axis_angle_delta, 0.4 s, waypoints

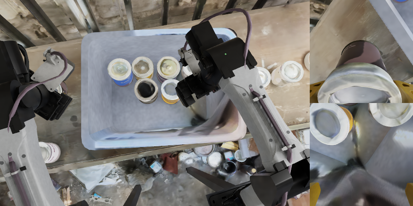R 349 -166 180, 1 1 -100, 22 -97 -1, 93. L 431 217 274, 32 1 -95, -74 -62 -26, 66. Camera 219 11 885, 18 -5 -98, -29 -96 0

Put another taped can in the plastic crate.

right position: -6.2 -11.4 6.3; rotation: -0.03 -0.27 -0.96 13.1; gripper: 9.4
left position: -2.0 -10.7 1.1; rotation: -1.00 0.04 0.07 5.3; gripper: 6.1
